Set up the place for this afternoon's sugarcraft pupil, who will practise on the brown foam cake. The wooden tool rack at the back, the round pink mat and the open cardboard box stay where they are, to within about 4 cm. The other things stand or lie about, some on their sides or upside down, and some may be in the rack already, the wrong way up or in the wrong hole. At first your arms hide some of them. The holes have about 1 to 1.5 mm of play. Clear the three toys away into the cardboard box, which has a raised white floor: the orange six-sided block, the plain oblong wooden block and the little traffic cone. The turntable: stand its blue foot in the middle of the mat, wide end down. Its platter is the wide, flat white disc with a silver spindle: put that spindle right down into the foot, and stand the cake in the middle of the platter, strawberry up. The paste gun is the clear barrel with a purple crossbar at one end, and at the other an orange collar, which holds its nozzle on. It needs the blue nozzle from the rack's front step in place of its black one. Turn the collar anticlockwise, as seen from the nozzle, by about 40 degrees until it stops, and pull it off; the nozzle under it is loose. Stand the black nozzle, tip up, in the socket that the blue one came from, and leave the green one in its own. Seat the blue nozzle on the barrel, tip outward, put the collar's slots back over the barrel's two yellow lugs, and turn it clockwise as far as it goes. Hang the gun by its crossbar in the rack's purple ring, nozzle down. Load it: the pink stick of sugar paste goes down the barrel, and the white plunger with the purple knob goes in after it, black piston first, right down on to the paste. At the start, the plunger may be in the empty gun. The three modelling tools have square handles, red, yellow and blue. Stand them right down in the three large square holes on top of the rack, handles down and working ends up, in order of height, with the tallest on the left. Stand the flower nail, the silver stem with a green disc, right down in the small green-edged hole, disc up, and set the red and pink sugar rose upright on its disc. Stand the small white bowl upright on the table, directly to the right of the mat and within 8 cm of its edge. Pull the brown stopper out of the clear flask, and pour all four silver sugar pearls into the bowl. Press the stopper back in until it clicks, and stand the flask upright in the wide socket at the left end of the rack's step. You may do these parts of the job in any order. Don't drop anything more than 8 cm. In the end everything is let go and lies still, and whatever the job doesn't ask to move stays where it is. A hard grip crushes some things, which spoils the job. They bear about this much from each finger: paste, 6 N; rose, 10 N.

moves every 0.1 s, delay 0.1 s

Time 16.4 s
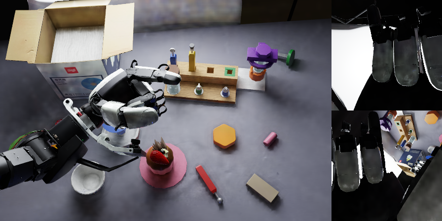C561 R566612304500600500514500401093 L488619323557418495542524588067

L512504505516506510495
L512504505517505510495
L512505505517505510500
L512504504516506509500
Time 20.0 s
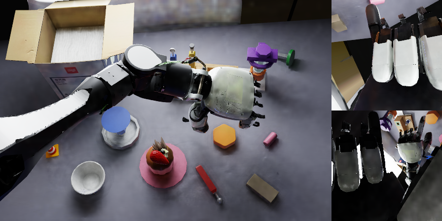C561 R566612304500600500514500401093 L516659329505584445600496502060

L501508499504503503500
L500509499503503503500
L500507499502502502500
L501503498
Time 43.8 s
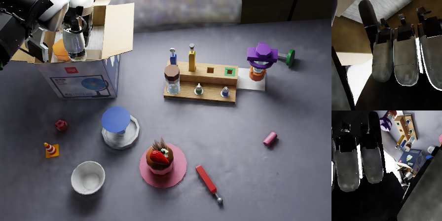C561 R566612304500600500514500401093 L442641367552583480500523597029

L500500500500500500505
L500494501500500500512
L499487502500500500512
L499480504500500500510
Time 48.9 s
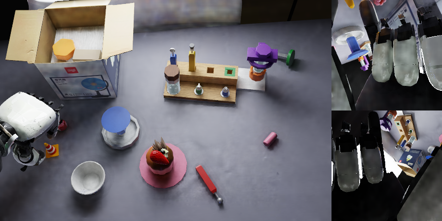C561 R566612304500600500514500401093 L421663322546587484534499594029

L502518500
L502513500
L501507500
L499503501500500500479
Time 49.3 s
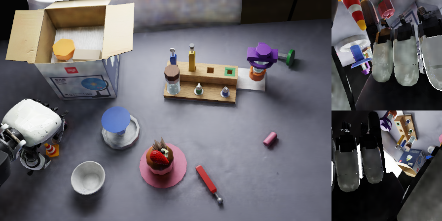C561 R566612304500600500514500401093 L422669322547587484533500594029

L499501501500500501479
L499500501500500501487
hold
hold
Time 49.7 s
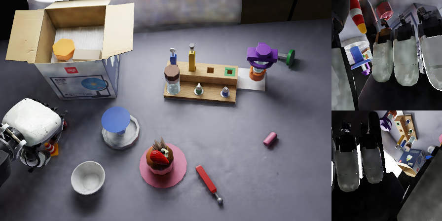C561 R566612304500600500514500401093 L421669323546588484533500594014

hold
L501496499
L502493499
L502486499
L499480500
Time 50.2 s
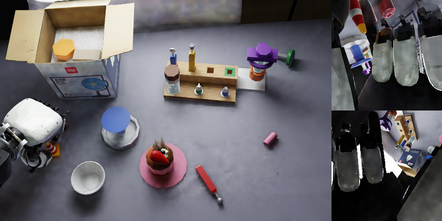C561 R566612304500600500514500401093 L422668322546587484533500594013

L498485501
L499493501
hold
L501501499
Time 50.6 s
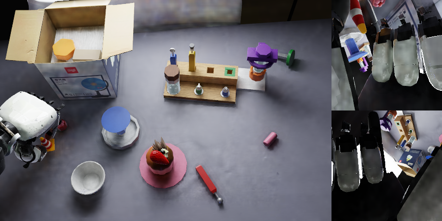C561 R566612304500600500514500401093 L421663323546588485533499595013

hold
hold
L501478502
L502455505
L501440514
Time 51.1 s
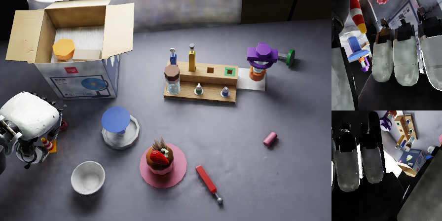C561 R566612304500600500514500401093 L423660322546587482534502594013

L499441519
L503447524500495500490
L507451528500493500490
L511458535500491499490
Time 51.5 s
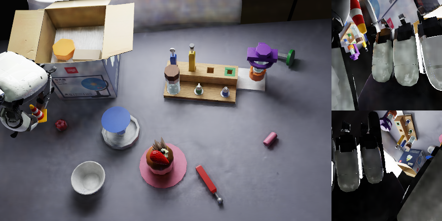C561 R566612304500600500514500401093 L426637330548586485531500595013

L513463541500491500490
L514473540499492499490
L514480537500493499490
L512485534500493500490
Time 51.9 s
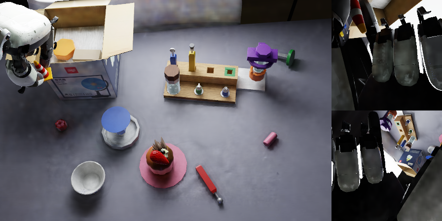C561 R566612304500600500514500401093 L431624344551586490520500598013

L506492521500496501490
L508494523500496500490
L510495529499493499490
L511494536499492500490
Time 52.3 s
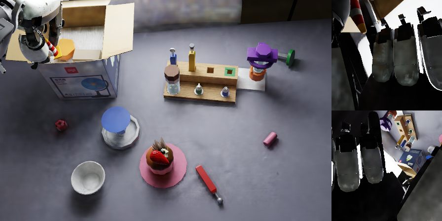C561 R566612304500600500514500401093 L435621354552585493512500599013

L511495523500496499490
L511500523500496499490
L509504529500493499490
L509506536500492500490
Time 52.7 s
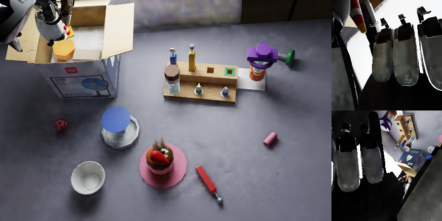C561 R566612304500600500514500401093 L440620364554584497505500600013

L513515533500496500490
L511522528
L507523521
L502522511
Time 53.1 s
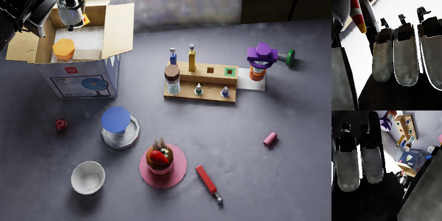C561 R566612304500600500514500401093 L445626376553585500501500600013

L499520505
L498518501
L497515500
L498511500
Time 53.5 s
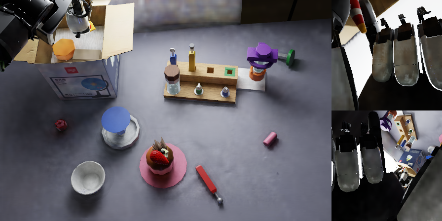C561 R566612304500600500514500401093 L445633377554584500499500600013

L499507501
L499506501
L499507501
L499508500
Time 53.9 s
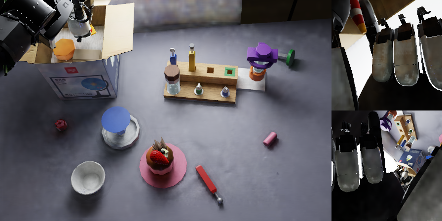C561 R566612304500600500514500401093 L445636377554584500499500600013

L499508500
L499507500
L499504501
L499502501
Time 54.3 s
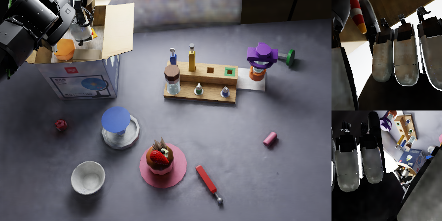C561 R566612304500600500514500401093 L445639377554584500499500600013

hold
hold
hold
R494501512496495504500 L500500500500499500520
R489502524493490509500 L500500500500499500520
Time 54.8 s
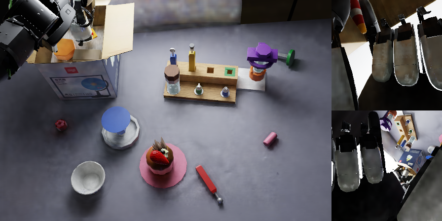C561 R566612304499600498515499401093 L445639378554584500499500600013

R482502532493489512494 L500500500500500501514
R477502532493490512494 L500500500500500500510
R483501521495493507500 L501500500499500500507
R481502518496494505494 L500500500500500500505
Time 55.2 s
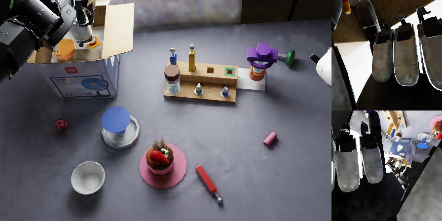C561 R559614313485598487530492405090 L445639378553585500499500600023

R474506517495492507495 L500500500500499499505
R473507515494492506500
R472506516495493506494 L500495499
R468508514495492506495 L500491500500501500500
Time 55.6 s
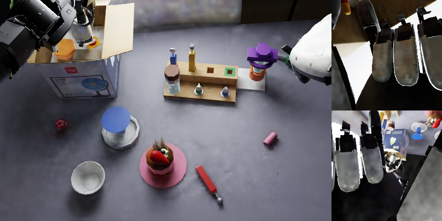C561 R550616319478595478540489409085 L445639378553585500499500600024

R465509514495491507500 L501488500
R464509512494492507492 L500486500
R465510511494493506493 L499485500
R464511510495492506495 L499484500
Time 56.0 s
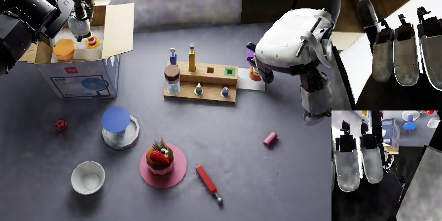C561 R537620323471590468551487415078 L445634378553585500500500600024

R477507507497495503500 L500490499
R477508506497495503495 L500496499
R471511505496494505495
R465514504495493506500
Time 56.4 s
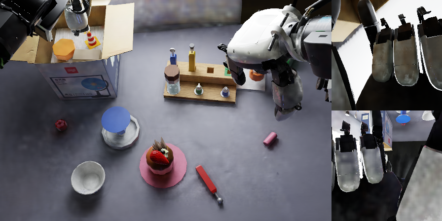C561 R526623325468586461559486421074 L445631378553585500500500600024

R476509504497495504500
R477510503497495504495
R472513502496494505495
R466517501494493506500
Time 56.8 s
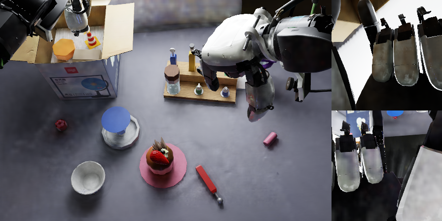C561 R516627326465581454567487427070 L445631378553585500500500600024

R477511501496496503500
R478513501497496503495
R473516499496494505495
R467521497494493506500
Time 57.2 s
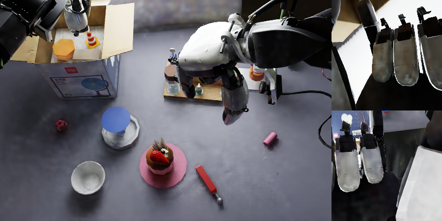C561 R506631326463576446573488433066 L445631378553585500500500600024

R478515498496495503500
R480516497496495503500
R476520495495493506500
R473525493493493506500
